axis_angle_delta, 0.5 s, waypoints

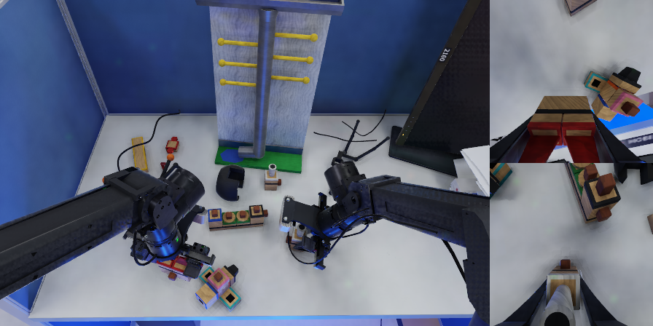R 348 -138 21, 11 49 -86, 97 -23 -1, 31. L 275 121 75, 3 -4 -100, -37 -93 3, 63. Camera -2 2 703, 65 -3 -76, -3 -100 1

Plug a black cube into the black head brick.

right position: 0.0 0.0 0.0; gripper: 0.0
left position: 0.1 -2.7 6.2; rotation: -0.79 -0.40 -0.46 9.6; gripper: 2.2
